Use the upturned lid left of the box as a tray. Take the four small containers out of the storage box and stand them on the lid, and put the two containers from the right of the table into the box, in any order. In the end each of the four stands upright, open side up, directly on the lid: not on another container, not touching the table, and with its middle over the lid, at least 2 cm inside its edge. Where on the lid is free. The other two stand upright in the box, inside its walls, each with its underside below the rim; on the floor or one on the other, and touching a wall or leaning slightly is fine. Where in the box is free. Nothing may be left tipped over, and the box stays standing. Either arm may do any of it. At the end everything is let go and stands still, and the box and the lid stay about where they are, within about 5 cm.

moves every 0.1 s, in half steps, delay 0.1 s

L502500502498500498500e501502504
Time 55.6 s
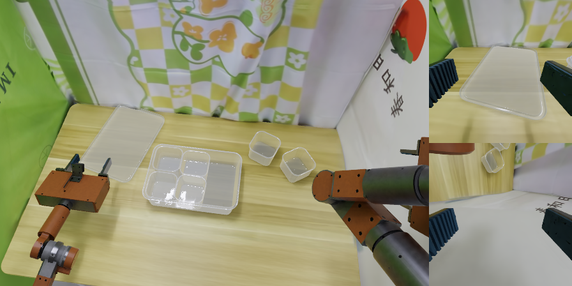C558 R593646321507583556510444582088e556646315 L411711369513533594599501486088e389711225

L507506505493500495500e500504514
L512506513491498489500e502506528
L520506518486498482500e501508542
L531506520481500478500e503510556
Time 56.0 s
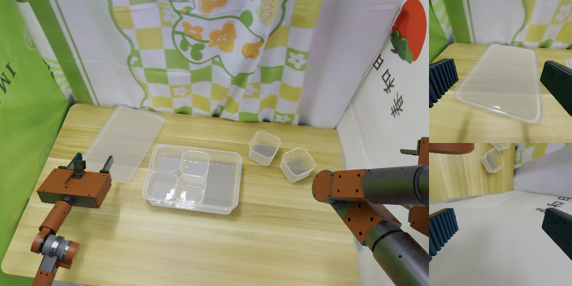C558 R593646321507583556510444582088e556646315 L412712371515537592599493487088e390712230

L539504523479500476500e505510568
L549500520475502475500e506508578
L558496515473506475500e507504586
L564488510471508477500e508500592
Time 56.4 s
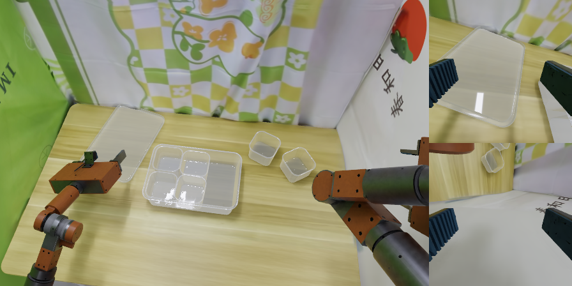C558 R593646321507583556510444582088e556646315 L422714375524550583596473489088e391714246

L567482502467510480500e508496598
L570474493467512482500e507490600
L564470484470514488500e506484598
L559468472471516494500e508480594
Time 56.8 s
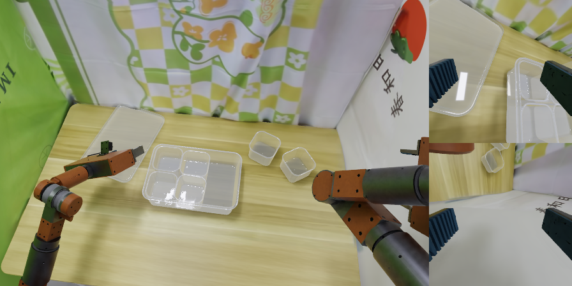C558 R593646321507583556510444582088e556646315 L437711374539565565589456490088e393712266

L548464468471518498500e508474592
L536464465474518501500e507472586
L524464465478516505500e506470578
L514468464481514508500e505470568
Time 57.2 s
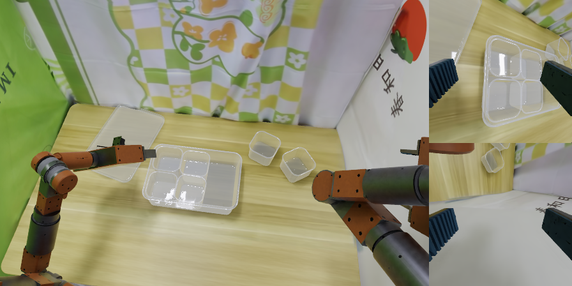C558 R593646321507583556510444582088e556646315 L448704366548576544587452488088e395707285

L506472467485512510500e503472558
L501476474489510507500e502476544
L495484480491508507500e500482532
L495492489495504505500e500490518
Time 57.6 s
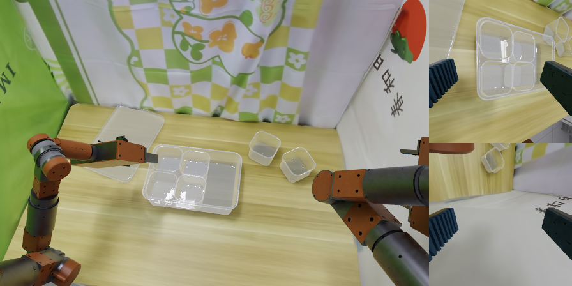C558 R593646321507583556510444582088e556646315 L449698360547583531588456485088e396702296

L498498496e499498504
L498502496
L498504496
L498504496
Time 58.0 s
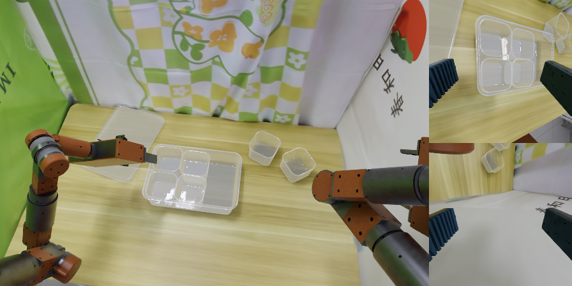C558 R593646321507583556510444582088e556646315 L449697359546584529589457484088e397700299

L496504499
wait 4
L510504499498500500500e506498503
L538516497491504505500e524492515
L574530493481508510500e544484531
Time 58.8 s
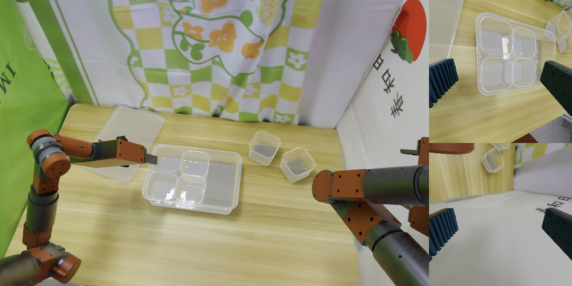C558 R593646321507583556510444582088e556646315 L451699358545585527589457485088e398700300

L599538487476510515500e563474538
L612544478474512521500e576466543
L615540471477514529500e584458546
L607536466482514535500e588450545
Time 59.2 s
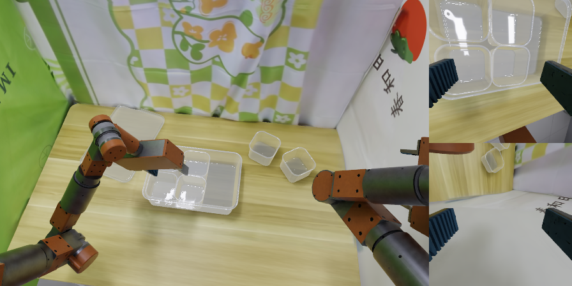C558 R593646321507583556510444582088e556646315 L472708354533594508593468485088e411694307

L591530468489510538500e588446539
L569520475495508539500e581446532
L550510484501506536500e570448525
L531506492504502528500e550460516
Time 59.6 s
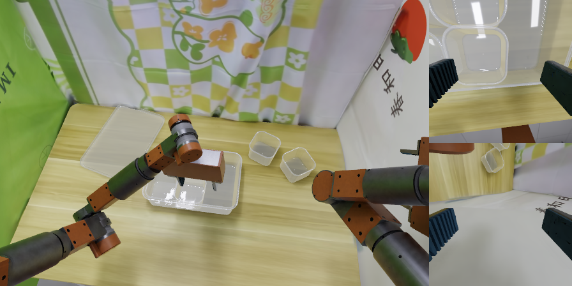C558 R593646321507583556510444582088e556646315 L489714348506600499598494480088e428683315

L518502496504502516500e527478509
L506500499e510492503
hold
hold
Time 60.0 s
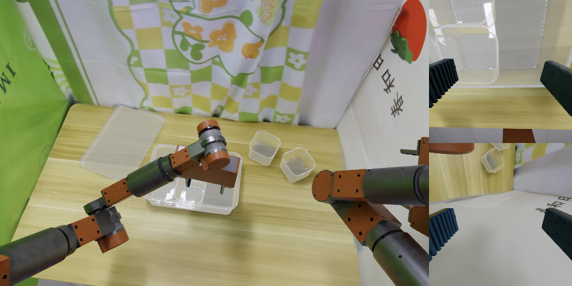C558 R593646321507583556510444582088e556646315 L493715347495600501598505479088e435678317

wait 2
L498514502500498500500e496506497
L491538505500494500500e485516492
L489544505500494500500e483520490
L492524503e491510495
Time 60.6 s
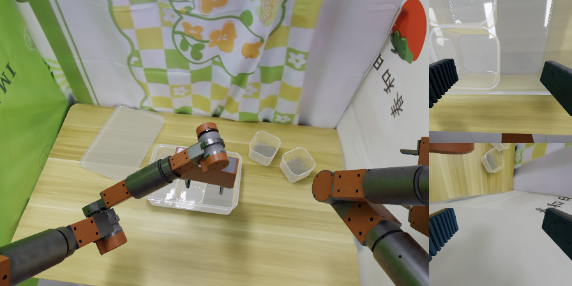C558 R593646321507583556510444582088e556646315 L492719348496600501598505481088e433680316

L498506498
hold
hold
hold
L500512500500500500460
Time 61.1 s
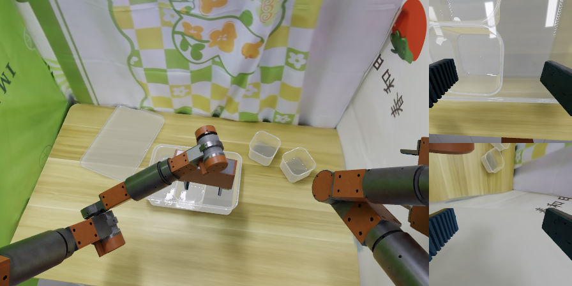C558 R593646321507583556510444582088e556646315 L491721348495600501598505482088e432681316

L500524500500498500460
L498528500500498500460
L500526500500498500464
L500526500498498500476e506516481
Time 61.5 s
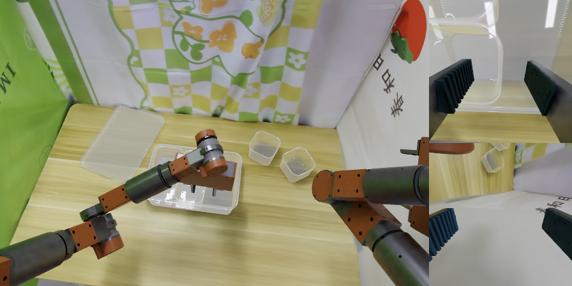C558 R593646321507583556510444582088e556646315 L491725348496600501598505483047e432683314

L500526500498500500489e507516479
L500514498500500500466
L500502498500500500467
L500500498500500500478
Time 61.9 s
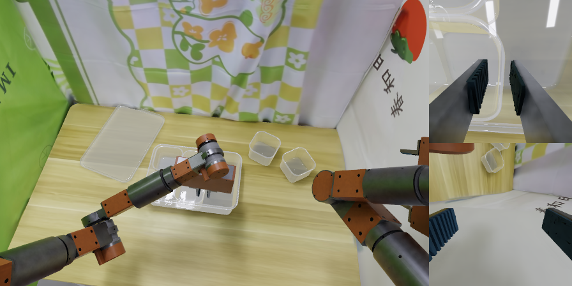C558 R593646321507583556510444582088e556646315 L491730348495600501598505483016e432685312

L500500500500500500490
hold
hold
hold
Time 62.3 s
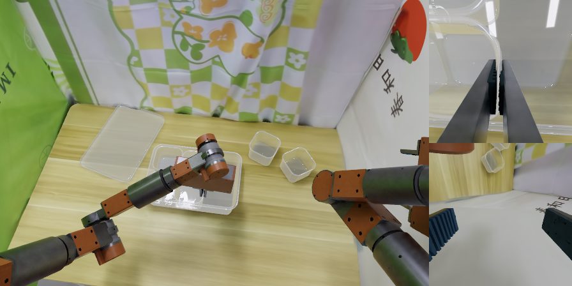C558 R593646321507583556510444582088e556646315 L491730348495600501598505483002e432685312

L500490500
L500476500
L500472500
L500474500
L500474502
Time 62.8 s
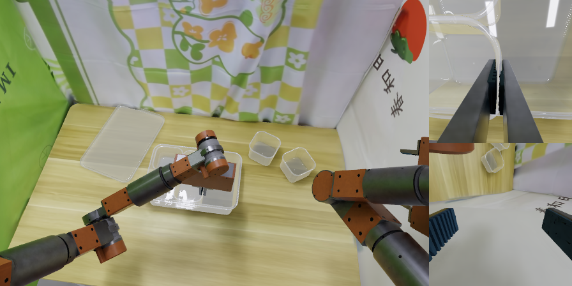C558 R593646321507583556510444582088e556646315 L491725348495600501598505483002e433684313

L502472502
L502478500e514496496
L502478500e514498496
L502474500
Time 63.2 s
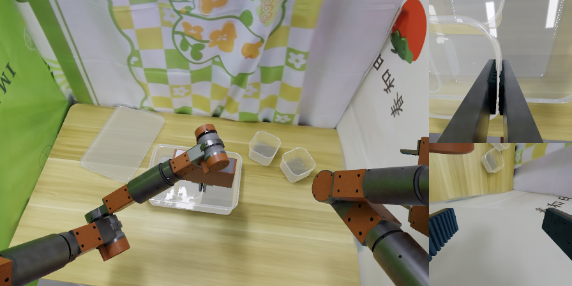C558 R593646321507583556510444582088e556646315 L491720348495600501598505484002e435682313

L500472500
L500478500
L502478500
L502474500
